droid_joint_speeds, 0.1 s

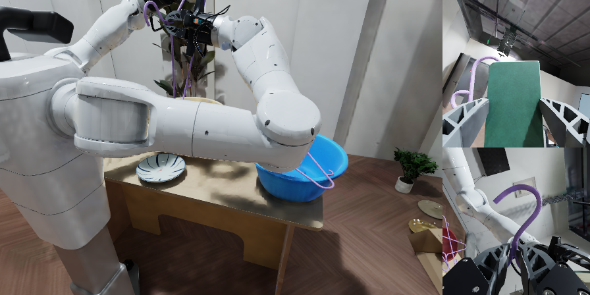R joints -22 -17 42 -108 49 -38 41, 376 -82 582, 8 99 11, 34 -13 93, 13. L joints 7 -72 -46 -61 -95 39 -45, 501 -80 692, -6 -93 36, -91 20 36, 58. Camera -286 -516 637, 79 33 -51, 38 -92 0

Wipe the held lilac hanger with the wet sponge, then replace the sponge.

[0.00, 0.00, 0.00, 0.00, 0.00, 0.00, 0.00, 1.00, -0.46, -0.33, 0.13, 0.86, 0.19, 0.05, -0.41, 0.78]
